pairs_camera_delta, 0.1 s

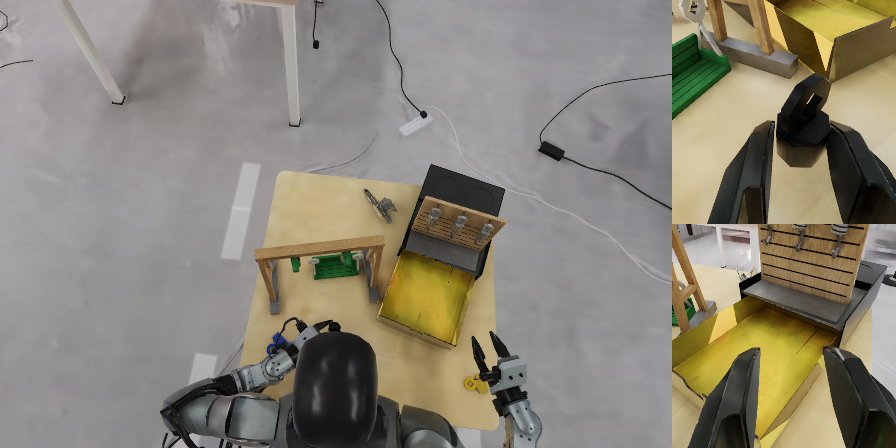R 311 242 897, -24 -80 55, 97 -20 12, 34. L -6 248 1005, 76 -38 53, 58 77 -28, 28. Camera 1073, 2 -42 -91

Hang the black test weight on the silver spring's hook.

R: rotation rx=-0.1 ry=-0.1 rz=+0.0 grip=+1 | L: position x=+7 y=-60 z=+12 rotation rx=+0.0 ry=-4.4 rz=-8.8 grip=-27
